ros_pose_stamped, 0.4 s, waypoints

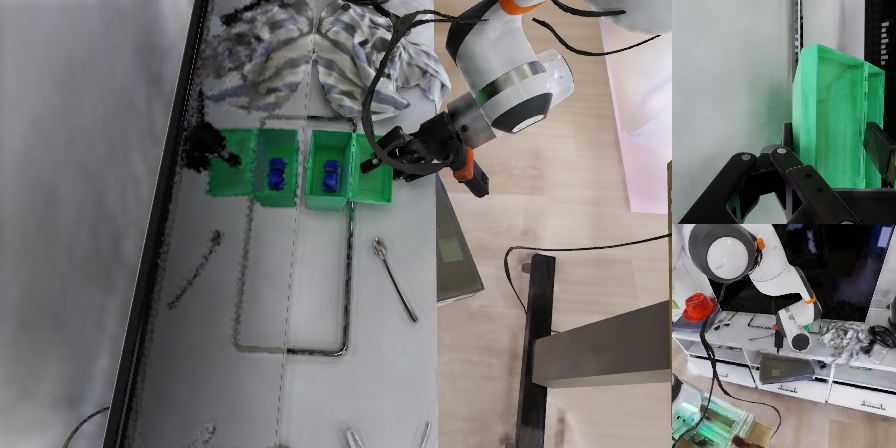R 595 -179 55, 73 41 -55, 57 9 82, 55. Camera 576 217 828, 8 -34 -94, -97 -23 1
pose: {position: {x: 0.5948, y: -0.1790, z: 0.0554}, orientation: {x: 0.517, y: 0.713, z: 0.431, w: 0.196}}
gripper: {position: 0.0548}

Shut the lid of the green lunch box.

pose: {position: {x: 0.5826, y: -0.1798, z: 0.0814}, orientation: {x: 0.516, y: 0.713, z: 0.433, w: 0.192}}
